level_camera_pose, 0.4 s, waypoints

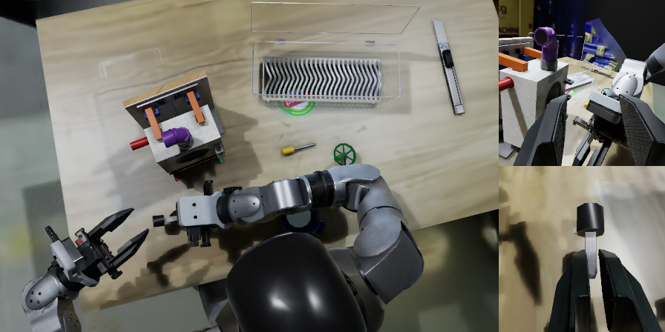R -134 888 53, -85 51 -10, -12 -1 99, 7. L -174 741 37, 76 -8 64, 62 -18 -76, 38. Camera 931, 0 99 17, 100 0 0
R467722263415551490488499599007 L456685259576492564562482424038

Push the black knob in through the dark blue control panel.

R471714262409537482480497598000
